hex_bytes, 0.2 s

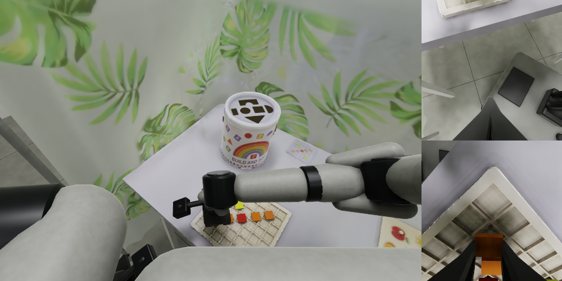R 14 591 254, 0 100 0, -11 0 99, 24. L -130 594 119, 60 71 37, 53 0 -85, 0. Base. Camera 619, 0 72 69, 100 0 0

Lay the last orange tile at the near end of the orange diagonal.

80E8038017FE80A7F7C54800800800800800800FFF800800800
